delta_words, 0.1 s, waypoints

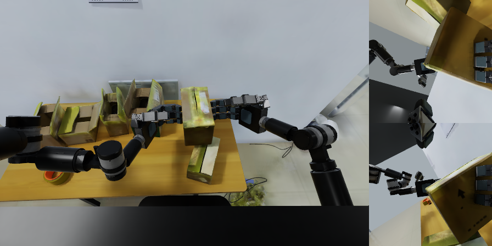R 148 534 459, -94 -21 -26, 29 -92 -28, 114, tips -110 -42 144, -161 -172 121, -135 -192 117, -109 -212 114. L -33 558 431, 96 -23 -15, 28 83 48, 114, tips -110 43 144, -158 170 120, -132 189 117, -107 210 114. Base. Head 0 54. Camera 860, 0 81 58, 100 0 0

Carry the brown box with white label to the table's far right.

R right 3 away 4 ccw 1 close 1t501500500i500500501m500500500r500500500 L right 3 away 4 ccw 2 tipleft 1t501500500i500500501m500500501r500500501 B500500500 E500500
